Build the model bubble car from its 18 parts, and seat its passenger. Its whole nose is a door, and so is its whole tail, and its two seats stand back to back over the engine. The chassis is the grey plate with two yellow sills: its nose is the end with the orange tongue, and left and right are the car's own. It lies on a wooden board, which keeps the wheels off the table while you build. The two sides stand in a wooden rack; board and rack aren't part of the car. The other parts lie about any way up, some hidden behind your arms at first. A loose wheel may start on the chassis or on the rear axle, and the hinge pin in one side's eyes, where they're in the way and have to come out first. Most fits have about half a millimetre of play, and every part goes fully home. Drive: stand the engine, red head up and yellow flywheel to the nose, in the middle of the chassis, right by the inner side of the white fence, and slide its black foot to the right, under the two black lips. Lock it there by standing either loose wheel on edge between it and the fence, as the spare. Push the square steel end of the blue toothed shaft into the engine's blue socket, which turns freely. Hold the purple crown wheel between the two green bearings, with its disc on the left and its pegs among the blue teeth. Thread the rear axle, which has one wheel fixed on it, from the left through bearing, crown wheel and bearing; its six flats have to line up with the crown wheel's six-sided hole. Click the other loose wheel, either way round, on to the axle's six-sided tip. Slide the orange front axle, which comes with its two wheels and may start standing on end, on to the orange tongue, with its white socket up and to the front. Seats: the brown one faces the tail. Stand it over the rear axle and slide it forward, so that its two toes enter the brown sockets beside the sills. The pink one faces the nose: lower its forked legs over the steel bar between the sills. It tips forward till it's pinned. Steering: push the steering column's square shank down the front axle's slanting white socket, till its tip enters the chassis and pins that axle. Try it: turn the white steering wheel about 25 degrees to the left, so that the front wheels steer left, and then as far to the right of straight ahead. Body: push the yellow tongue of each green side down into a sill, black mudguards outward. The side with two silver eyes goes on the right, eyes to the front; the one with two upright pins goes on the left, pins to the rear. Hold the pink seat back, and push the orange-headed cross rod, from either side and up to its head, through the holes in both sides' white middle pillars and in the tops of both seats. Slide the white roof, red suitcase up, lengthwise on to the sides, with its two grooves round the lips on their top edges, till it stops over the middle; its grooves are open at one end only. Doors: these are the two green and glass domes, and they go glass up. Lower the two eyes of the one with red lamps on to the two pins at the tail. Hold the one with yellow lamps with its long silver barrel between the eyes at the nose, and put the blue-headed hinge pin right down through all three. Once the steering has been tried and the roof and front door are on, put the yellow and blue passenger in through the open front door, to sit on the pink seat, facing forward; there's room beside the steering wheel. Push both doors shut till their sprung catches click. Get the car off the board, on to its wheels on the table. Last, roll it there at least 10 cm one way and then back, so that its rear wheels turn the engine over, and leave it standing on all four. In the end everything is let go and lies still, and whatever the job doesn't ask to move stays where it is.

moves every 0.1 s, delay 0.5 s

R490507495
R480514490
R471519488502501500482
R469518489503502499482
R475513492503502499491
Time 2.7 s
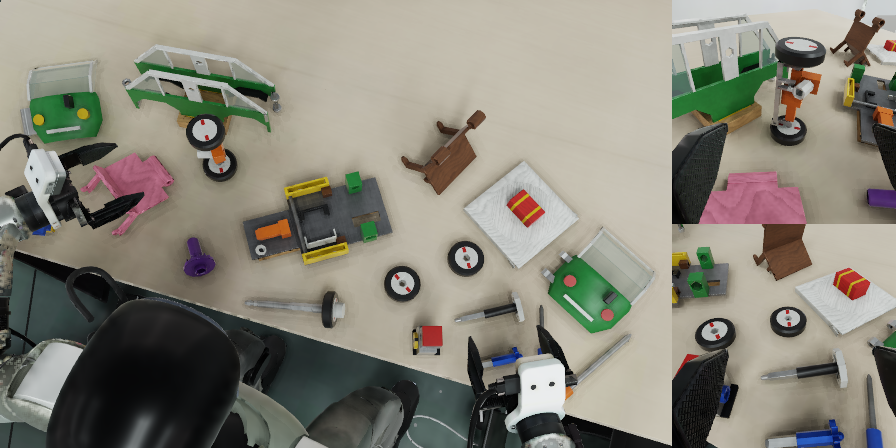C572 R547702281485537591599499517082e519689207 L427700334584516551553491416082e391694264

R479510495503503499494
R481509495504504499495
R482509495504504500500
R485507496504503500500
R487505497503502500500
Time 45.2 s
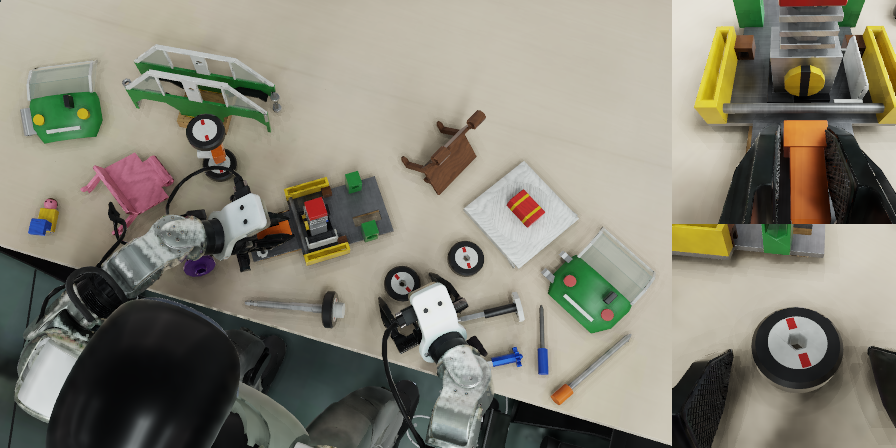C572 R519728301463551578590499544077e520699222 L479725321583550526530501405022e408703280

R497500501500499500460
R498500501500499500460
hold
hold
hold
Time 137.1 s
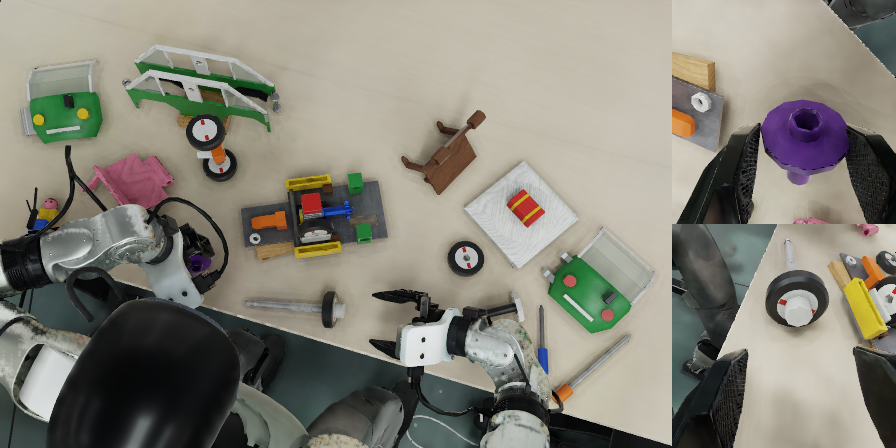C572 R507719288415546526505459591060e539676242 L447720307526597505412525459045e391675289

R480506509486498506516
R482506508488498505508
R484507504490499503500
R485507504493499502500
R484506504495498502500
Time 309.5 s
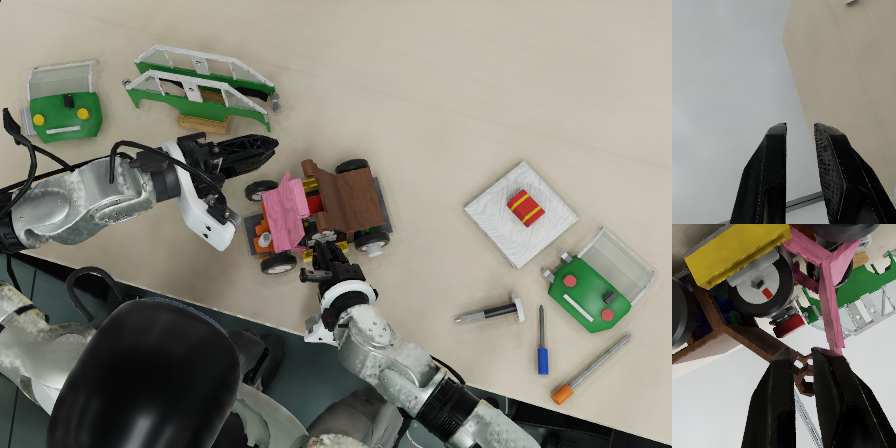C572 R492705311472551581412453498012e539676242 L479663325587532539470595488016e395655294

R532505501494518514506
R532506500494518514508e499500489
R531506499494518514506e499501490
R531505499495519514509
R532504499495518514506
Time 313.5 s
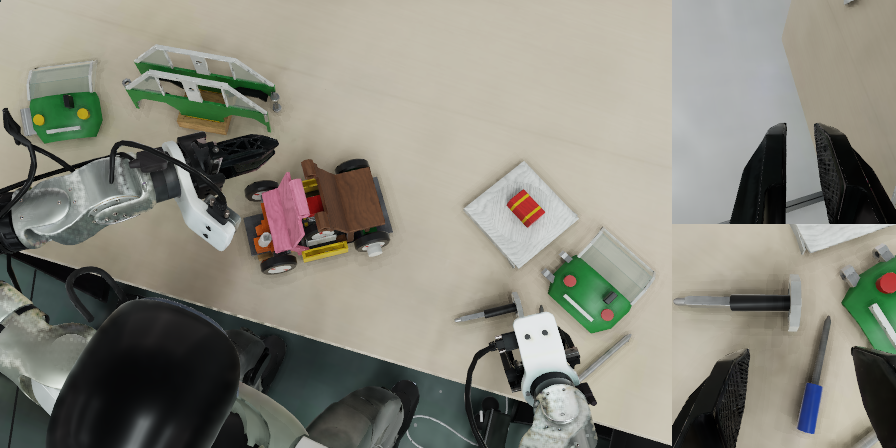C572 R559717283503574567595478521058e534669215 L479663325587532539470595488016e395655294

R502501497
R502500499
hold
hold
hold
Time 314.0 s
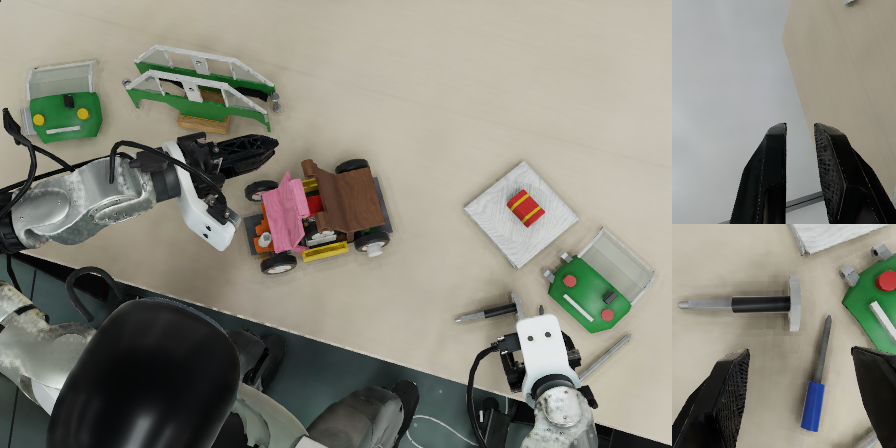C572 R559717282503574567596479519058e534669214 L479663325587532539470595488016e395655294

hold
R499509506502499501462
R499517511504498502462
R500518508503498501476
R500519504500499500495
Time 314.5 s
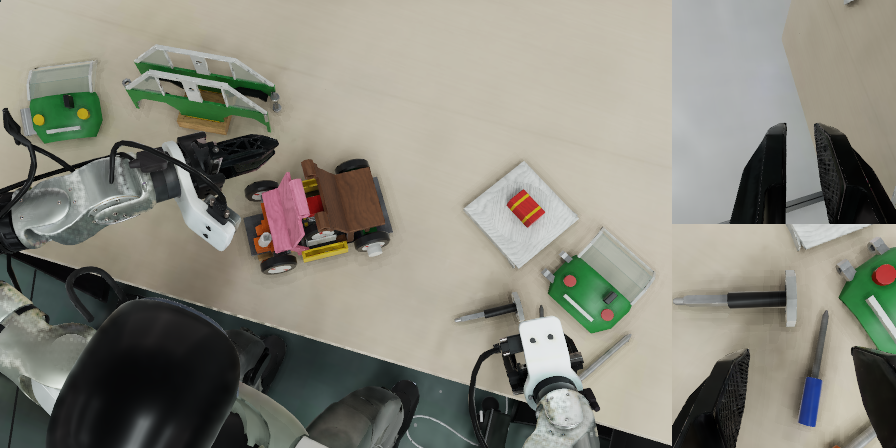C572 R560717282503574567596479518058e534670214 L479663325587532539470595488016e395655294

R500516506
R500512506
R500512503
R500511503
R500509505
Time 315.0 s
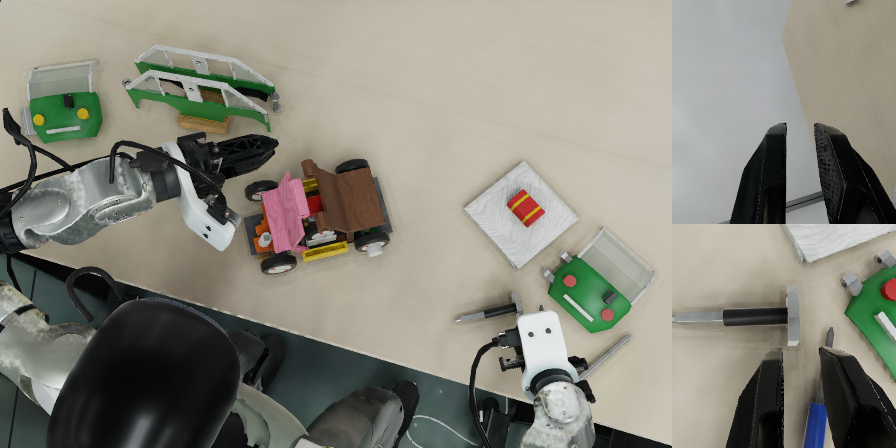C572 R560721286501570571596480519020e534674217 L479663325587532539470595488016e395655294

R500509505
R500509504
R500509504
R499508503
R499505502500499500480
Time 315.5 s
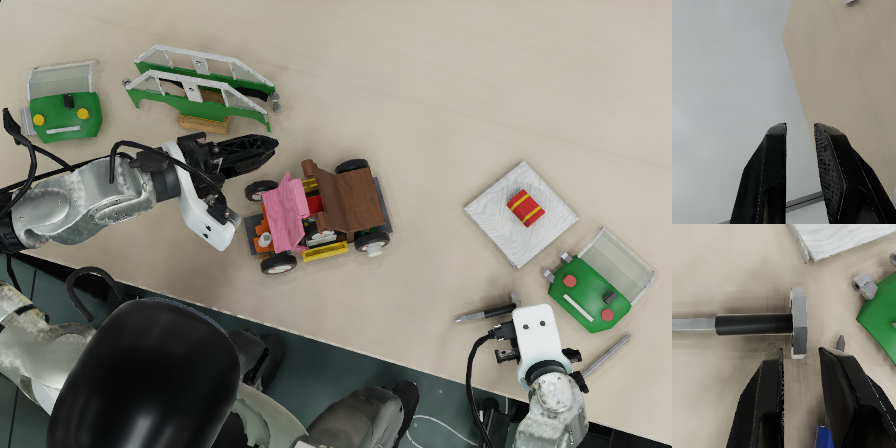C572 R560725289501570571596480519020e535677220 L479663325587532539470595488016e395655294

R499503500500499500480
R499501500500499500493
R499501501500499499494
R499501501499499499494
hold
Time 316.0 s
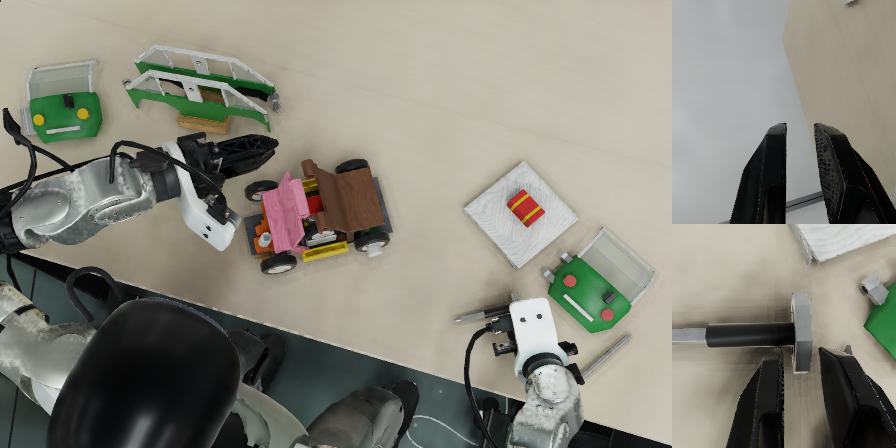C572 R560727291501570571596480519014e535679222 L479663325587532539470595488016e395655294

hold
hold
hold
hold
hold
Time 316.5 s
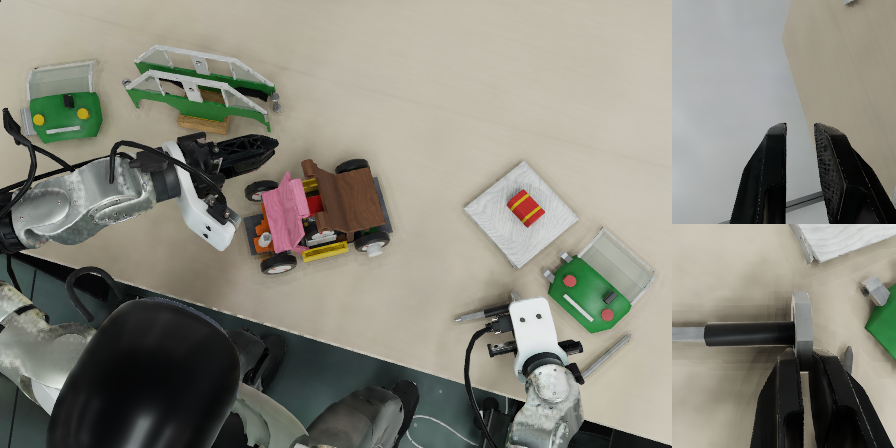C572 R560728291500570571596480519007e535680222 L479663325587532539470595488016e395655294

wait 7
R500494499
R500486499
R500480500
R500475505504501501494
R500480506504501501494
R500487505504500501494
R500492505503500501494
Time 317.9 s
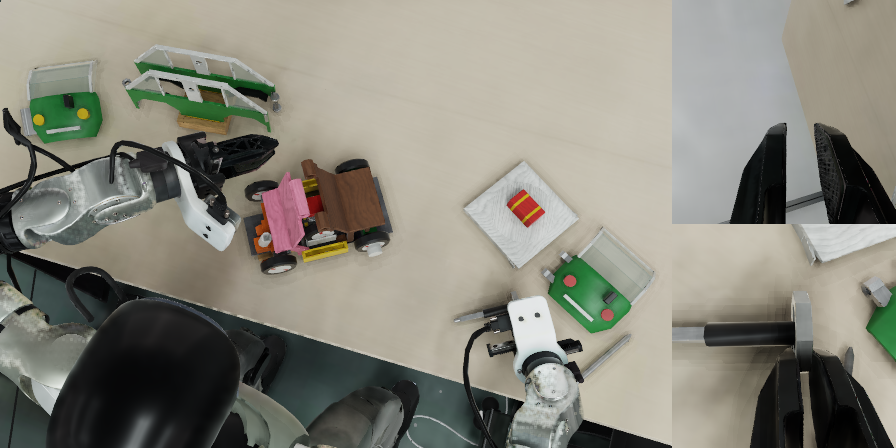C572 R560728290500572570596479521007e535679222 L479663325587532539470595488016e395655294

R500493505503500501494
R501493505503500500494
R501494504503500500494
R501494504
R501496503
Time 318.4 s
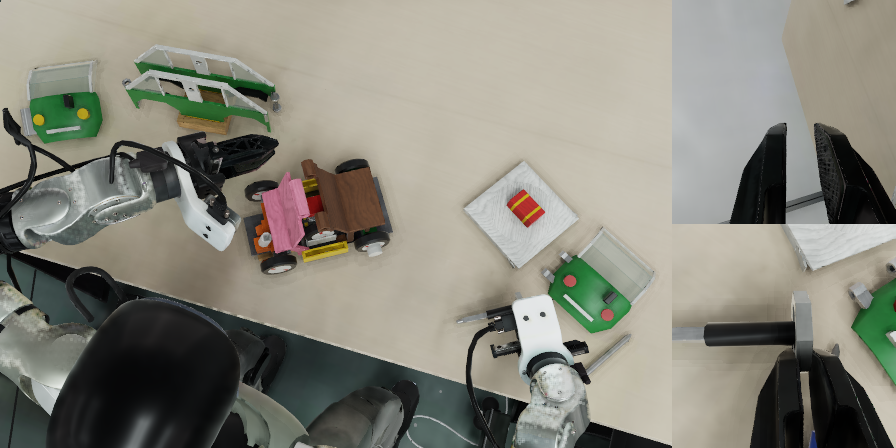C572 R560723290501572569596480520007e535676221 L479663325587532539470595488016e395655294

R500498501
hold
hold
hold
hold
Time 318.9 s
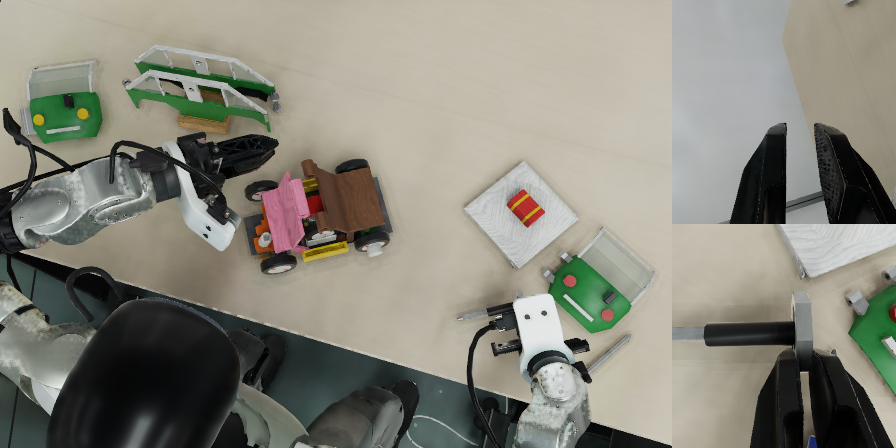C572 R560722291500571570596480520007e536676221 L479663325587532539470595488016e395655294

L488502503
L477504506
L469503507500499498500
L470501504500500496500
L481501501499501497500
L484502501498501497500
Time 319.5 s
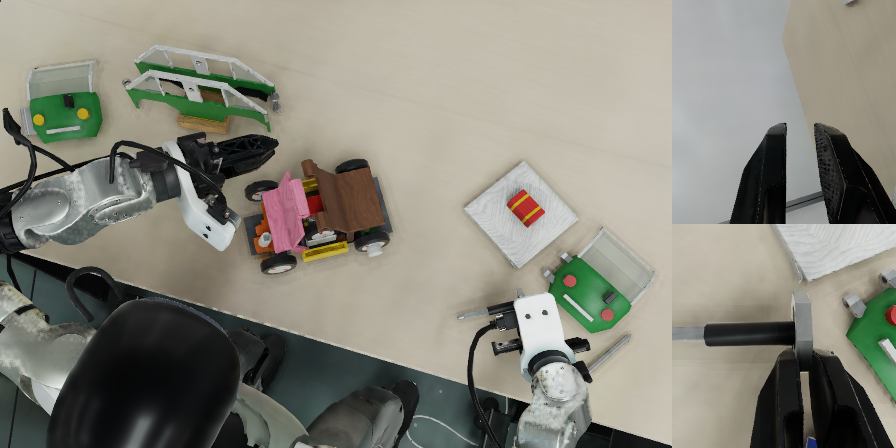C572 R560721291500571571596480519007e536675221 L478664325586532539470595488016e394655293

L483502503
L480503505498498499500
L485502503
L488502503
L489503503
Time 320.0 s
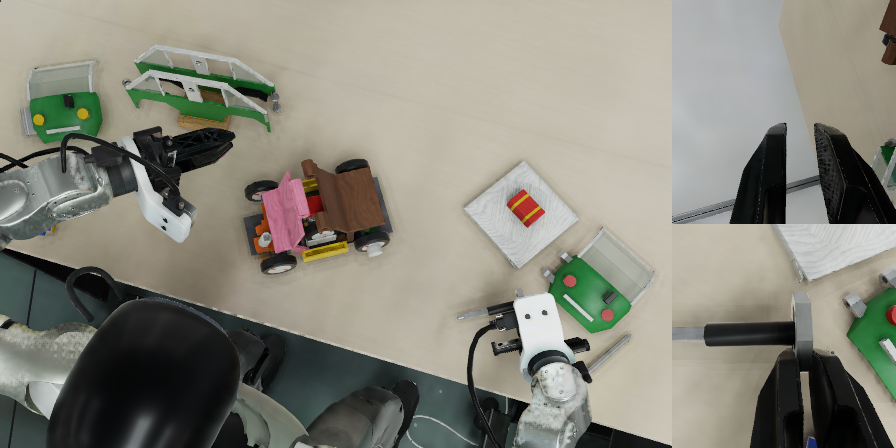C572 R560721291500571571596480520007e536675221 L466665328586530540472595487016e389649282

L489503503
L489503503
L490502503
L490502503499499499500
L491502502
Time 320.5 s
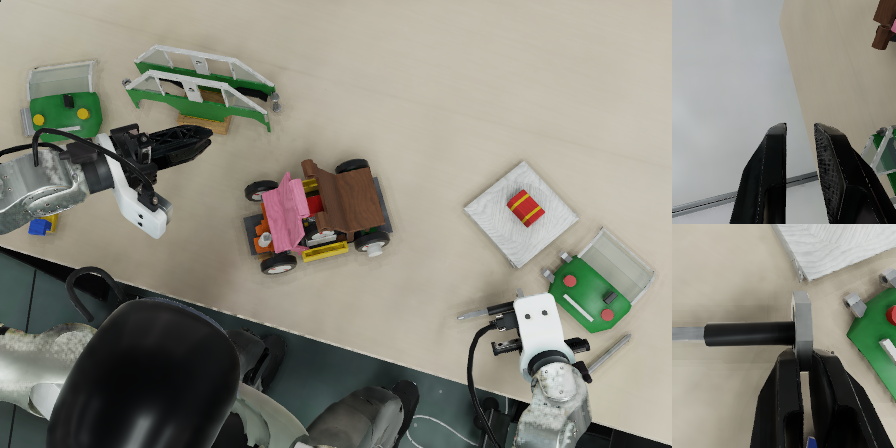C572 R560721291500571571596480520007e536675221 L460666329586530541473595486016e389647278

L494502502
L497501501
L498501501
L498501501
L498501501
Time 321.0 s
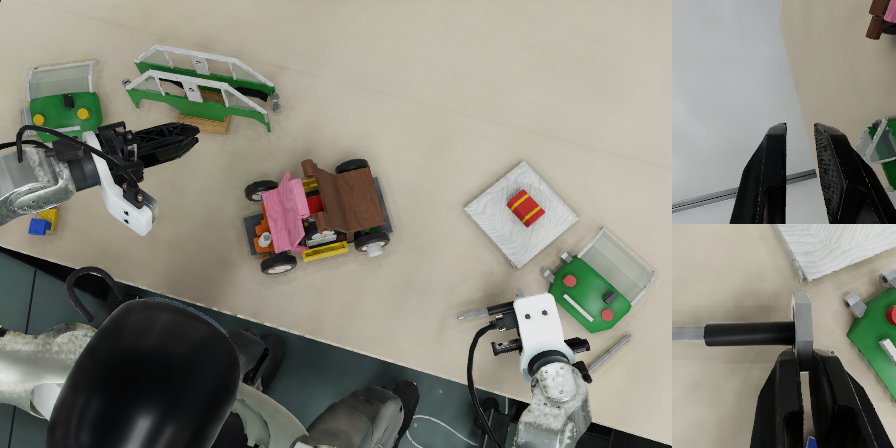C572 R560721291500571571596480520007e536675221 L456667330586530541474595486016e389646277

L498501501
hold
hold
hold
hold
R495493513505495498494
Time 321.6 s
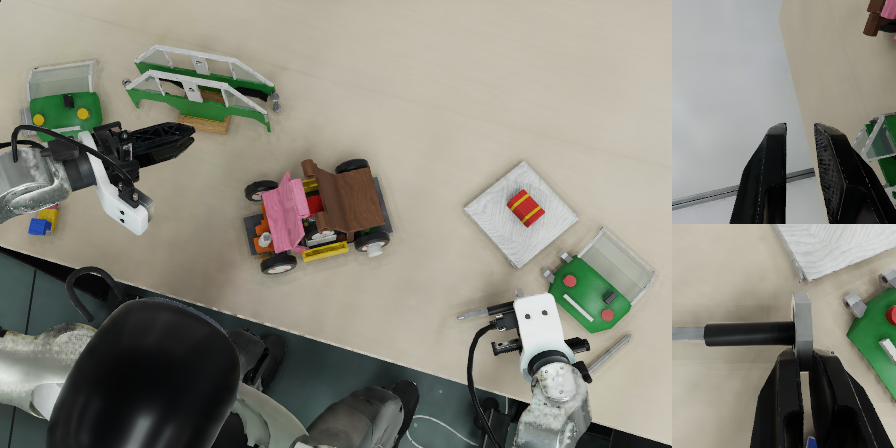C572 R560721291500571571596480520007e536676221 L455667331586530541474595485016e389646276

R489487526510489497494
R489490522508490497494
R485491520507489496494
R479484525509487495494
R471475533512484494494
R468474533512483494494
R466473531512483493494
